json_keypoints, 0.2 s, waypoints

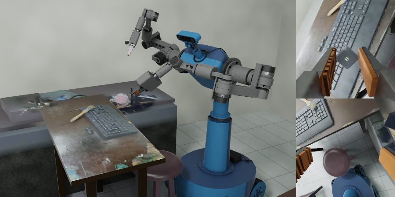R 400 -485 310, 46 1 -89, -54 -79 -29, 68. L 622 -114 176, 57 -51 -64, -82 -25 -52, 22. Base. Camera 1638 1324 784, -57 -74 -34, -79 61 0
{"right": {"points": [345.0, -486.4, 416.2, 424.1, -450.6, 322.3, 376.7, -520.3, 297.1]}, "left": {"points": [553.2, -52.9, 253.1, 604.5, -119.4, 164.9, 638.5, -109.0, 186.7]}, "base": [0.0, 0.0, 0.000]}

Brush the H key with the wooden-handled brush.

{"right": {"points": [345.2, -486.3, 416.1, 424.3, -450.4, 322.4, 377.0, -520.2, 297.1]}, "left": {"points": [553.0, -52.8, 253.0, 606.0, -118.8, 165.8, 636.6, -109.4, 185.4]}, "base": [0.0, 0.2, 0.021]}
